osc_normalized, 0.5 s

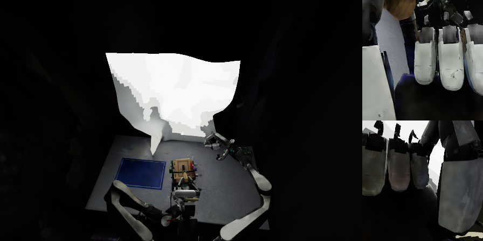R 538 -170 244, -14 97 21, -98 -16 8, 0, tips 44 85 65, 46 59 70, 26 76 6, 41 75 -7, 54 72 -21. L 308 -24 250, 88 7 -46, 11 -99 5, 18, tips 44 -93 68, 44 -48 68, 25 -71 7, 30 -78 -18, 50 -69 -22. Camera -42 23 1209, 64 -3 -77, -3 -100 1

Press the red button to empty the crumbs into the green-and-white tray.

[-0.085, 0.358, -0.172, -0.361, 0.004, -0.008, 1.00, 0.000, 0.000, 0.000, 0.000, 0.000, 0.000, 0.000, 0.000, 0.000, 0.000, 0.000, 0.000, 0.000, 0.000, 0.000, 0.000, 0.000, 0.000, 0.000, 0.000, 0.000, 1.00, 0.000, 0.000, 0.000, 0.000, 0.000, 0.000, 0.000, 0.000, 0.000, 0.000, 0.000, 0.000, 0.000, 0.000, 0.000]
